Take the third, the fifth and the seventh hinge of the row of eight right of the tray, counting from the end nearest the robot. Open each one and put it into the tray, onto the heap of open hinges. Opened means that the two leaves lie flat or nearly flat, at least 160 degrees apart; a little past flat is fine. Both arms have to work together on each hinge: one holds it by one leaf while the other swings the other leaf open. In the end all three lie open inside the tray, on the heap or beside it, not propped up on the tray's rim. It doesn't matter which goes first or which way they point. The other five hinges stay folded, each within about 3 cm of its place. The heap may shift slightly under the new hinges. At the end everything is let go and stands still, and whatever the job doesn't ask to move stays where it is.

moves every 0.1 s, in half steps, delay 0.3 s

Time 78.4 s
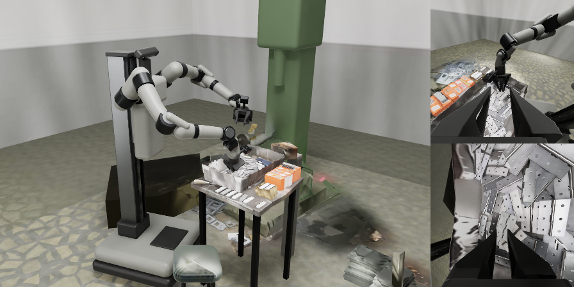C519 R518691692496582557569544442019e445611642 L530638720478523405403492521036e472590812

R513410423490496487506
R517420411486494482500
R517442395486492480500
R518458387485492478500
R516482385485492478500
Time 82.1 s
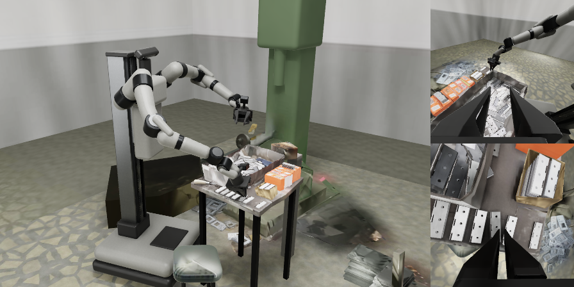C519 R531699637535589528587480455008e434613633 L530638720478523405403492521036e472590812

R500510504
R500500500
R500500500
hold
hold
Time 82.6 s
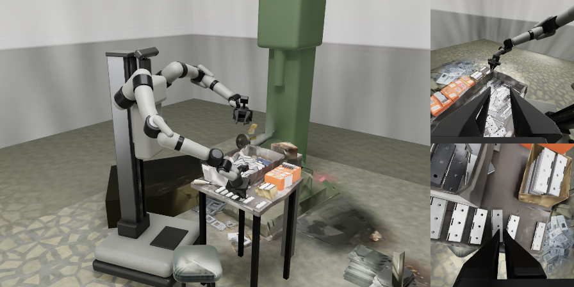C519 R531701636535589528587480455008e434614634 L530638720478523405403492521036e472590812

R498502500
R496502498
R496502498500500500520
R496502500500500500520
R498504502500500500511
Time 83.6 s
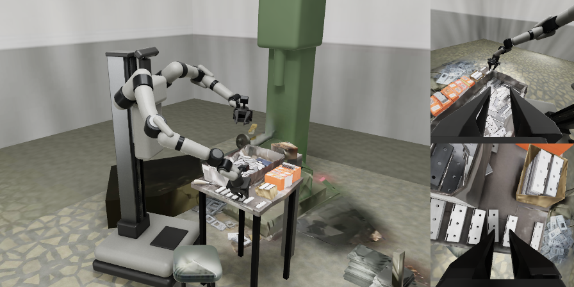C519 R531700636535589528587480455026e434614634 L530638720478523405403492521036e472590812

R500496500
R500490498
R502482496
R500484498503500506500
R494488499505500511500
R496486500504502513500
R498486502506502513500
R500486502507500511500
R504488502505500507500
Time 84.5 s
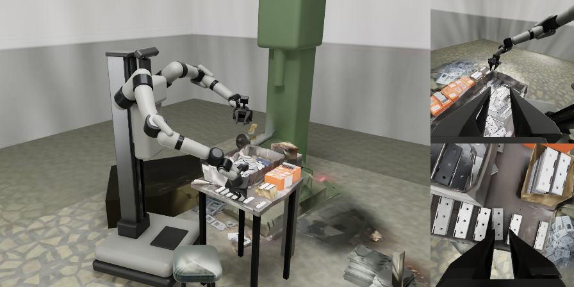C519 R528700636529591531588487455026e434613634 L530638720478523405403492521036e472590812

R508484499
R510484497
R510486497
R510486497
R510486497
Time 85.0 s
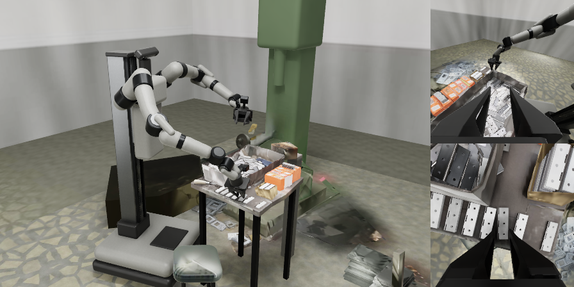C519 R527700637523591534589494455026e436613634 L530638720478523405403492521036e472590812

R508490497
R502496498
hold
hold
R498506504
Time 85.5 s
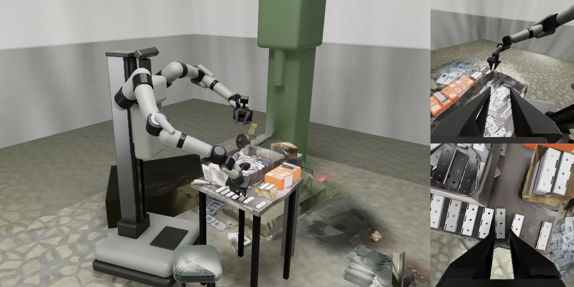C519 R528699637524591534589494455026e436612634 L530638720478523405403492521036e472590812

R495510505500502502500
R495510505
R497508506
R499510506
R499514506
R499516506
R496518501
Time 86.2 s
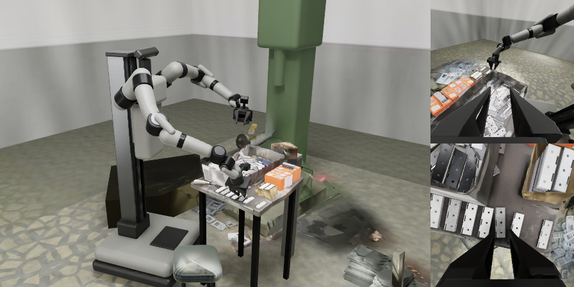C519 R528699637523591534589494454026e436612634 L530638720478523405403492521036e472590812

R498516500
R502510502
R502506502
R502504502
hold
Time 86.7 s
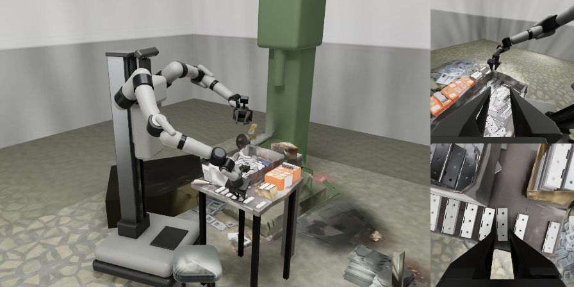C519 R527702637522591534589496454026e437613635 L530638720478523405403492521036e472590812

hold
hold
hold
hold
hold
R500504500
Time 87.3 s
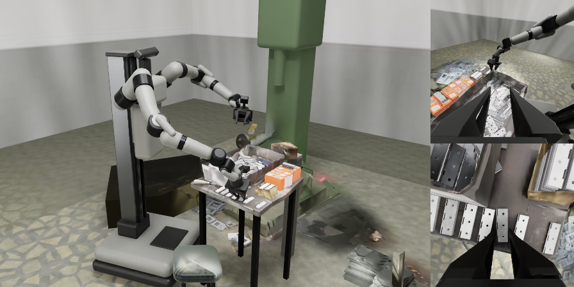C519 R527702637523591534589495454026e437614635 L530638720478523405403492521036e472590812

R500506500
R500504500500500500494
R498504502500500500494
R498506502500502500488
R496504500500502500488
R494504499502500502494
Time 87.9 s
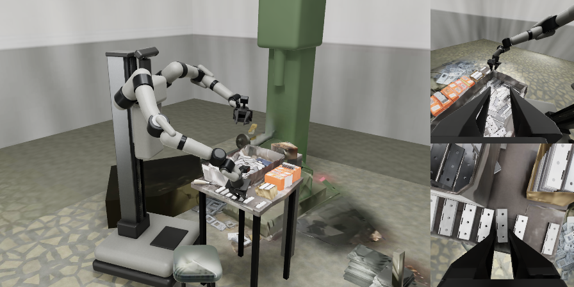C519 R528702637523591534589494454023e437614636 L530638720478523405403492521036e472590812

R496502501502500502494
R494504499500500502494
R494504497500500502504
R494504499
R494504501
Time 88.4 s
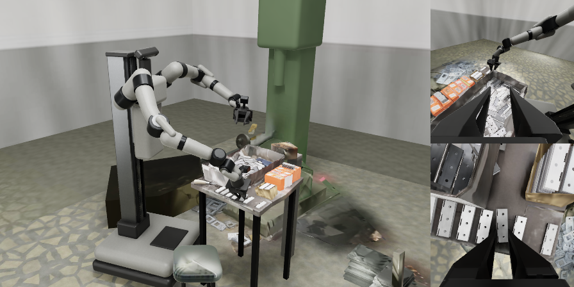C519 R528702638524591534589493454022e437614636 L530638720478523405403492521036e472590812

R496502500
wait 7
R500498500
R502494500
R506490499
R509486495
R509480493
R509480491
R505468489
R500458484
R492430483504502497500
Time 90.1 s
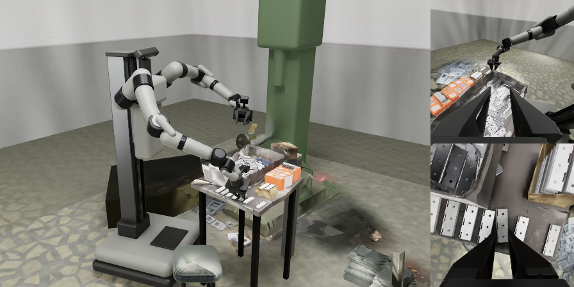C519 R528701638522591535589495455022e436613634 L530638720478523405403492521036e472590812

R486406486509502495500
R484402496518500488500
R485412506526498485500
R481428526532498484500
R481436538532498484500
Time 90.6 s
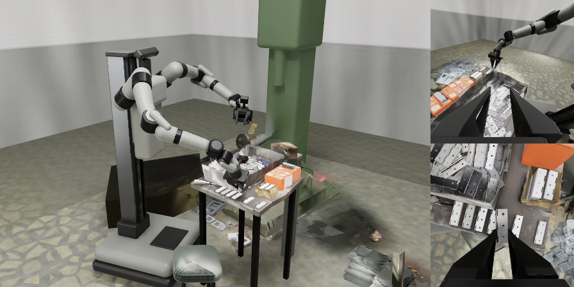C519 R525685638526587543589496454022e429607629 L530638720478523405403492521036e472590812

R482446550532498484500 L497504490
R487448555532498484500 L494508479
R491456559532500484500 L491516461
R492460564532500482500 L484524446
R494466568532500482500 L479528439
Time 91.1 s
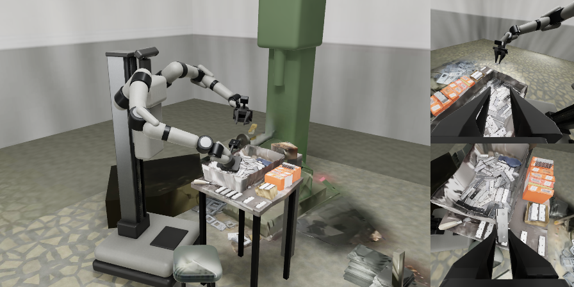C519 R519671649532568566590500457022e420603624 L530638720478524405402492520036e472591812

R498470568532500484500 L481526441
R503474571532500484500 L481528441
R507476573534500482500 L483528441
R514480568530500484500 L484524450
R517486560526500485500 L487522456
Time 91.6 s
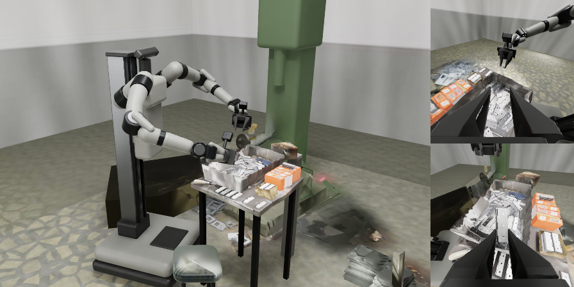C519 R516664667537542583591501459022e415608623 L527644707479524405402493520036e475596808

R519484539520500488500 L492518469
R519488525513502492500 L493514479
R513490508507502495500 L499512492
R510492499 L500510498
R509490493 L500508502
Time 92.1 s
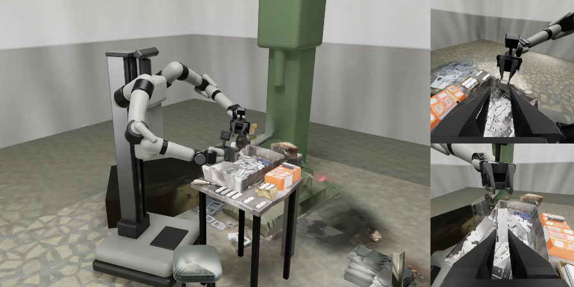C519 R518661683538517591592501461022e416619626 L524647696478523405403493521036e478602804

R509490495 L500508502
R507490495 L500508502
R507490495 L500508500
R506492497 L500506502
R504496499 L502504502
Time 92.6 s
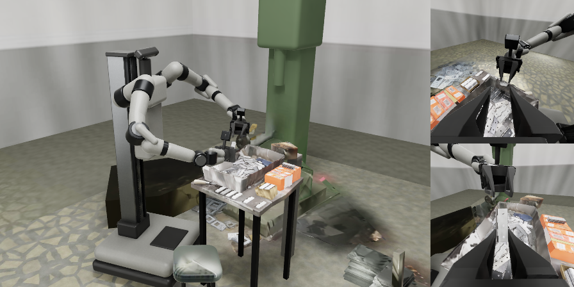C519 R518661683539516591592501461022e416620627 L524648696478523405403493521036e479603804

R502496498
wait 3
L489500491502500502500
L480502481
L478502465
L484500452
L486502454
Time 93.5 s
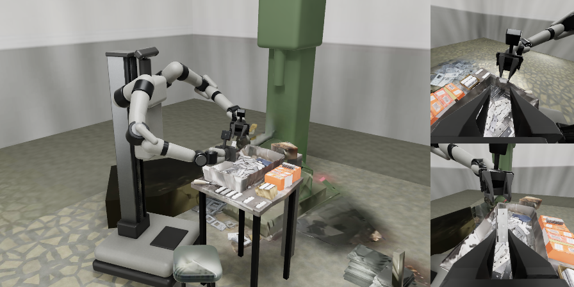C519 R519660683539515591592501460022e416620627 L523650695479524405402491519036e479603803

L488502464
L495500477
L498500486
L499500492500500500464
L500500496500500500464
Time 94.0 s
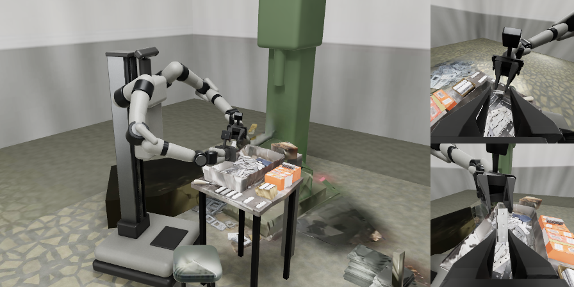C519 R519660683539515591592501460022e416620627 L520651686478524405403491520036e480607800

L500498498500502500479
L500498498500502500479
L500498500500500500479
hold
hold
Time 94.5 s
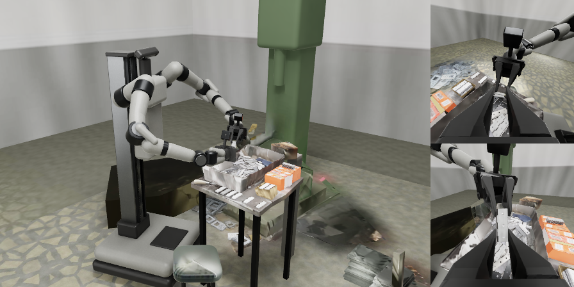C519 R519660683539515591592501461022e416620627 L520652685478524405402491520022e481607799

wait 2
R500500500497514494500 L502500500503488506490
R500500498494526485500 L504500500506476515490
R496500500492530481500 L498502502508470519490
R494504499492532481500 L498506504507468521490
R492504499492534481500 L496506503507468521490
R492504499492534481500 L498504504507466521490
R494504499492530483500 L498504504507468521490
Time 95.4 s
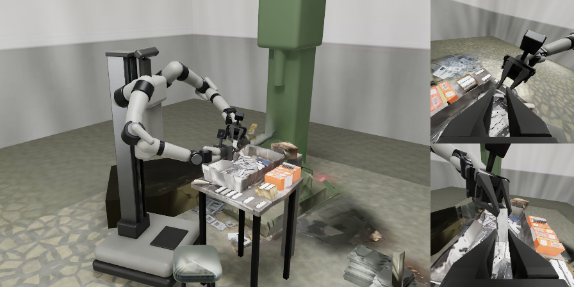C519 R519659682559513579580487442022e411620626 L521651685495527404402479499023e480605801

R494504499494528483500 L498504504506472519490
R496502501495518489500 L496502501503482512490
R496504503499508496500 L494502501501492506490
R498504502 L496500500
R498504504
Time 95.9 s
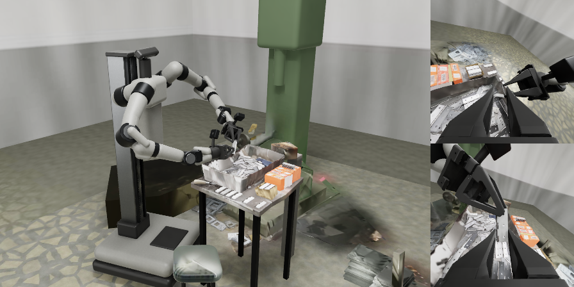C519 R519659682578507562561473426023e407621626 L522652686514532406409466475022e478603803

R498504504 L496502500
R498504502 L496502500
L496502500
L496502500
L496502500
hold
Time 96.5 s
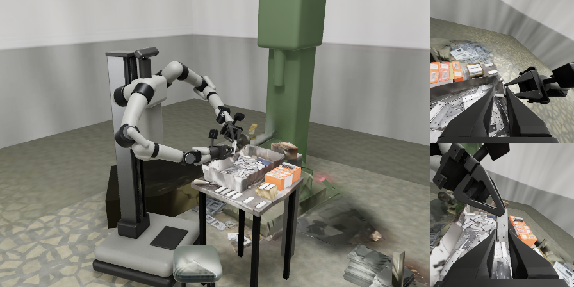C519 R519659682580506560559472424022e406622626 L522652686516532407411465472022e478603803

hold
R498502502500500500524
R500500502500500500524
R500500502500500500516
L508494501
L508494501
L506496501
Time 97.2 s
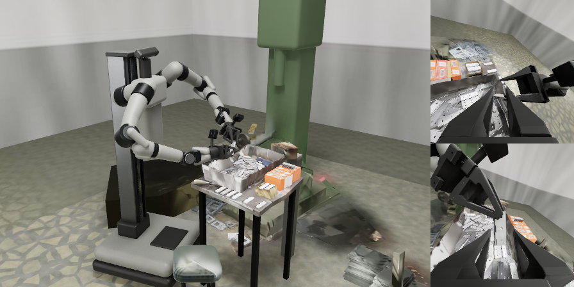C519 R519659682580506560559472424044e406622626 L521653686515533407411464472022e478604803

L504498500
R498498502503488508500 L500498500497512494490
R498494502504476515500 L500496498496524485490
R500492498504470517500 L504498500494528481490
R503498492504470517500 L502496498492528481490
R503496492506472515496 L499494494492528481490
R503494494506472515500 L499496494492528481490
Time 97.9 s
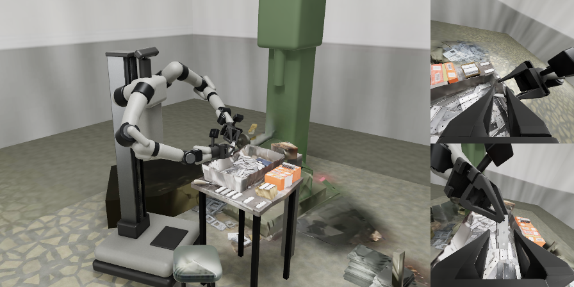C519 R517658684572509569569478431045e407620625 L520653686507531405407468483022e478604803

R500492498506470515491 L499496496492530483490
R503490494506470515494 L499496496492530483490
R502490496508472515488 L499496496492528481490
R502490496508472515491 L495496495492528481490
R502490498506470515488 L494498497494530483490
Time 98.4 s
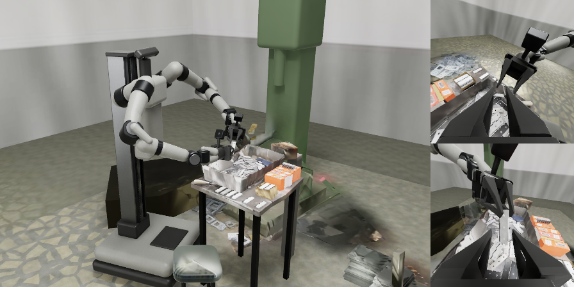C519 R516659683549515586587493451037e412618625 L520652686486526404402483510022e480606801

R506488499506470515492 L497498496492530483490
R508486499505484507488 L499498496495516489490
R508488501504496500490 L499500496499504496490
R502494500502500500492
R500496498502500500495
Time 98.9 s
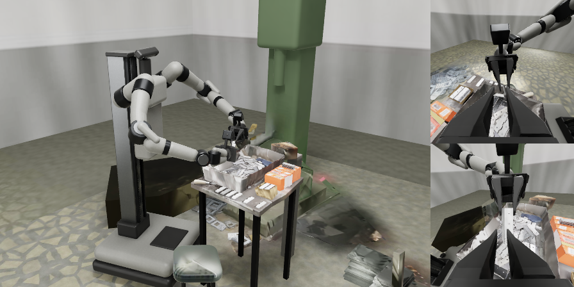C519 R516659683524515596596508474016e419619627 L519652685466524409406499534022e482610797

R500496498
R502496498
R502496498
R500494498500500500504
R502496498
R502496498
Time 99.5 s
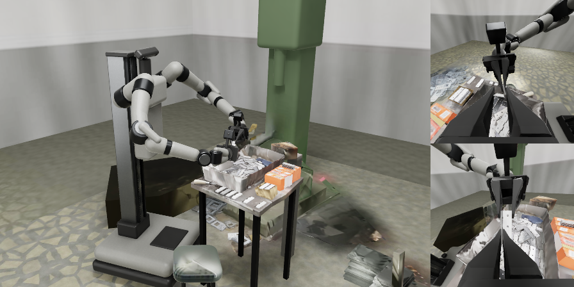C519 R516659683523515596597509476002e420619628 L519652685465524409407500536022e482610796

R502496498
R502496498
R502496498
R502496498
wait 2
L500500502500500500515
L500500502500500500515
L498500500500500500513
R496506503
R496510503
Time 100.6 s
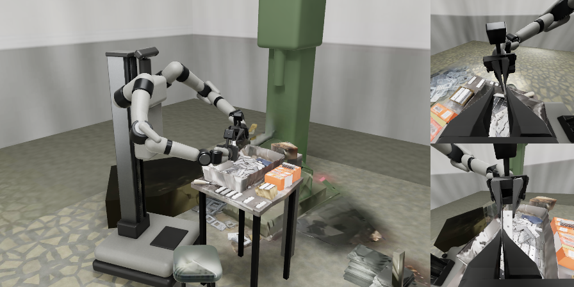C519 R517658682523514596596509475002e420619628 L519651685466524409406501535028e482610796

R496510503
R496506501
R498504502502494502500 L500502502498508498500
R500504502503490504500 L500502504497516494500
R502504500503490506500 L503506506495518489500
R504498499501490506500 L505500505496516487500
R504494499501490506500 L503502504495518489500
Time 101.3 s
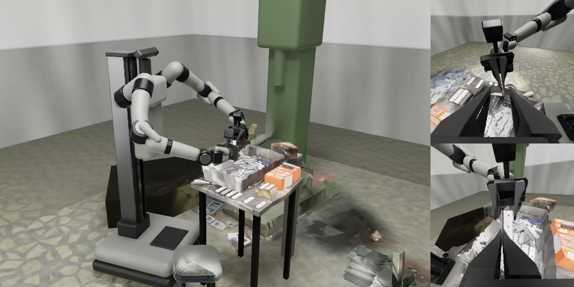C519 R516658683520514597597511479001e421619628 L518652685461524411409502541035e483611795

R506492499501490504500 L501502504495518489500
R506494499503490504500 L503502504495518489500
R504498499503490506500 L500502504495518489500
R504498500503484508500 L501504508494524485500
R506496501503480510500 L499506512492530483500
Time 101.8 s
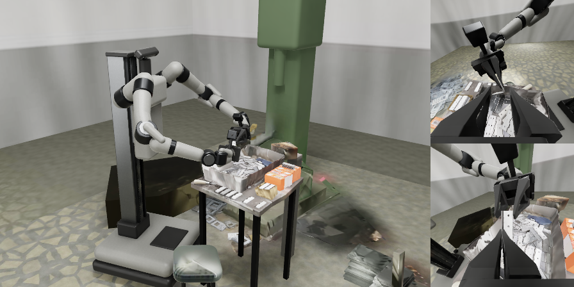C519 R516658683511512599598516487001e425620630 L518653686451525416416512553035e484614791

R508492501502494502500 L494506513497510494500
R506492503499508494500 L488506513501492504500
R500498498495516491500 L490508517505484511500
R499502494495520489500 L494516519508482515500
R497504494497522490500 L490514515508480515500
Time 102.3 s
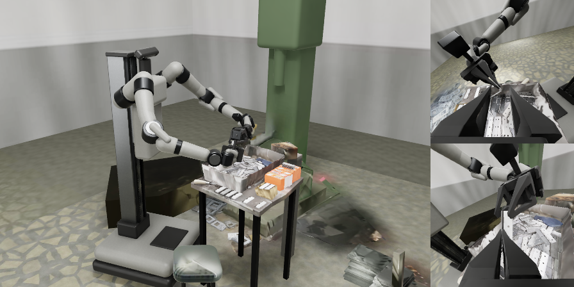C519 R517658683501511599598521497001e430620633 L517652688442526423426523563035e485617787

R499502496497522490500 L491508511506480513500
R496504498497520490500 L495506511506480513500
R496504498497520490500 L497504510506480513500
R496504498495518489500 L495504507506480513500
R496504498495518489500 L493504507506480513500
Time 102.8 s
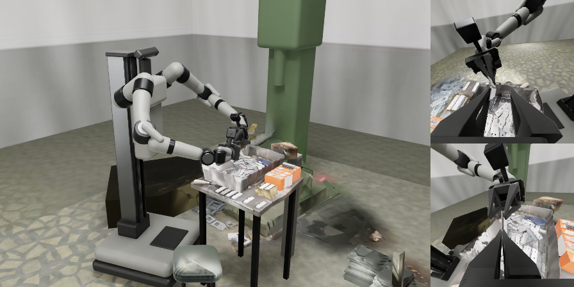C519 R517657683520514597597510479001e422619629 L515654690454524414414511549036e482613796

R498504498497516492500 L495502505505484511500
R499506496497514494500 L495504505505486509500
R499504494499508496500 L497504506503492506500
R499502494 L495504505
L512500518
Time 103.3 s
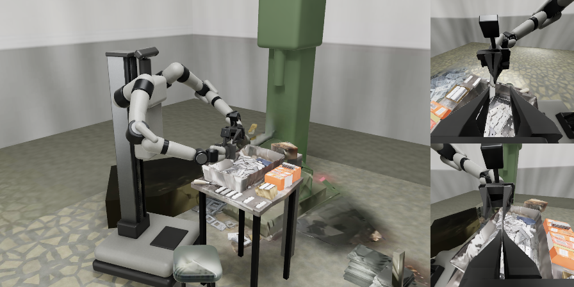C519 R516657683533514593594502466001e417618626 L514654691465523409407502536036e479609801

L527494529
R502502496 L536488565
R502502496 L543480590
R500512500495502505500 L548468601504492502500
R500520504490502513500 L548460599505484507500
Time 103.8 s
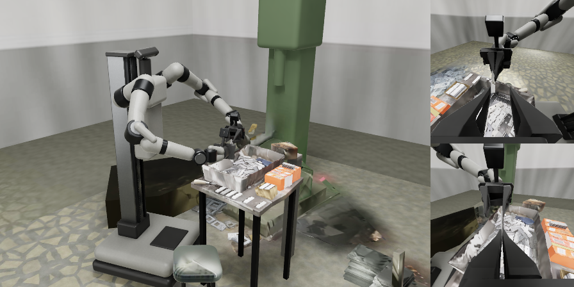C519 R516657683535514593594500465001e416618626 L516652696466522409406498535036e478606804

R502532516483502522500 L545450580505484507500
R509528529479500526500 L539442559503486504500
R514522536478500528500 L528448536502490502500
R517518542478500528500 L517462522502494502500
R515516544479500526500 L508480513
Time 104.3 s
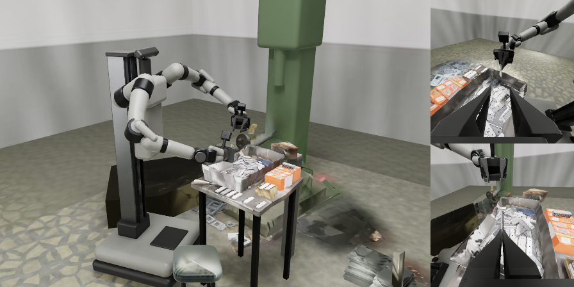C519 R516665684535529589591511461001e418616626 L527643718476524406403492523036e473595811

R515516544479500526500 L503490504
R517516542478500528500 L502494502
R517516544478500528500 L500494500
R517518540478502528500 L502494500
R515520542480500528500 L502494500
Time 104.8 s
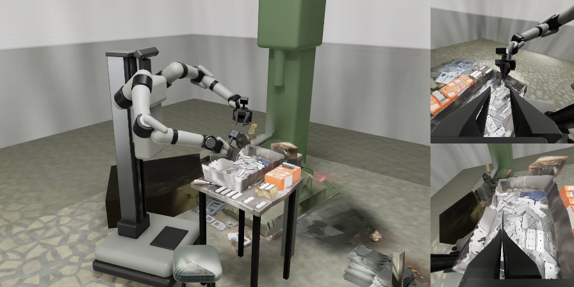C519 R519671693527551582587525457001e426612629 L529639720478524405403491521036e472591813

R515524542480500528500 L502494500
R515526540478500528500
R514530536478500528500
R512532532478500528500
R507528523481500524500
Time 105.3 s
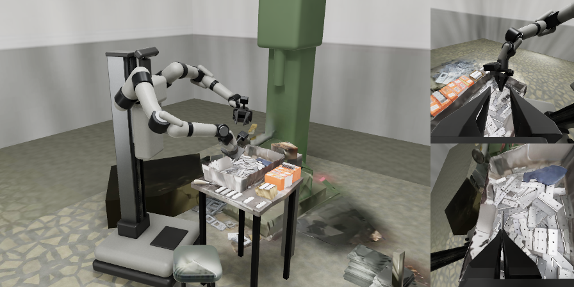C519 R523679702510572569576538448001e442610640 L529639720478524405403491521036e472591813

R502524518485498522500
R503526508492498513500
R504528502
R500520502
R498518502
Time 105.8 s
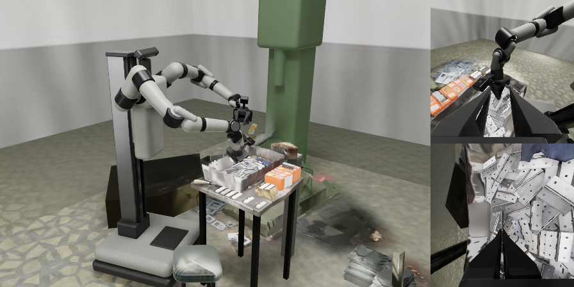C519 R525687705497583556568543440001e453609652 L529639720478524405403491521036e472591813

R498508504
R497502508
R497498510
R497498508
R497498508
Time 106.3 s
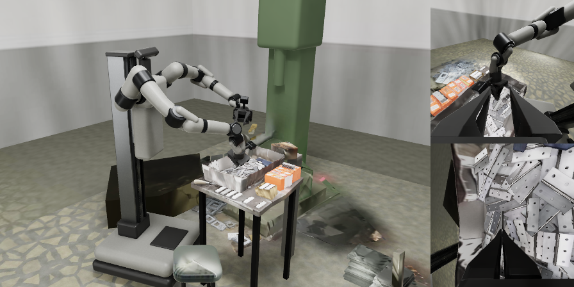C519 R526691704497583556568543440001e455610655 L529639720478524405403491521036e472590813

R497498508
R498500504
hold
hold
hold
R500500500500500500519
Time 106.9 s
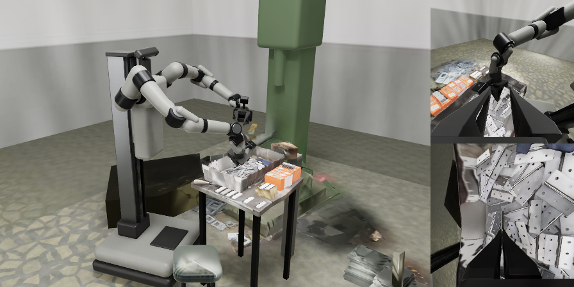C519 R526690705496582556568543441001e455610655 L529639720478524405403491521036e472590813

R500500500500500500519
R500500500500500500513
hold
hold
hold
